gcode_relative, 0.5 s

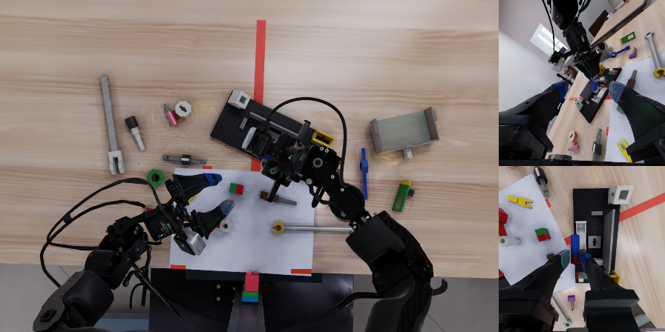R 321 -16 79, 15 40 -91, 91 -40 -3, 15. L 248 66 143, 48 -88 -2, -60 -31 -74, 68. Camera 222 20 1209, 7 0 -100, 4 -100 0

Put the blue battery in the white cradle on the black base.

T1 G91 G1 X7.5 Y0.9 Z-25.0 A-0.9 B-1.0 C0.5 S0.0
T2 G91 G1 X-0.3 Y13.4 Z-10.9 A-8.4 B13.1 C2.3 S70.1
